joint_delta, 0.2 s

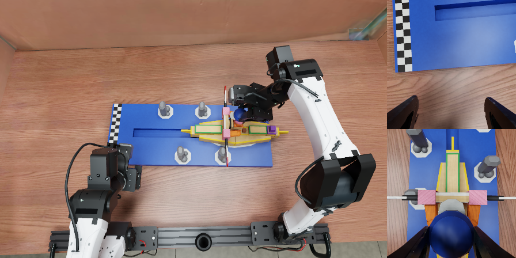R joints 6 106 98 -78 -30 -80, 345 -127 205, 1 49 -87, 100 -5 -1, 42. L joints -3 45 36 -52 2 5, 201 231 139, 48 -5 -87, -15 -99 -2, 67. Camera 32 32 909, 36 -1 -93, -4 -100 0

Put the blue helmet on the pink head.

R498502495504499493486 L500500500500500500501
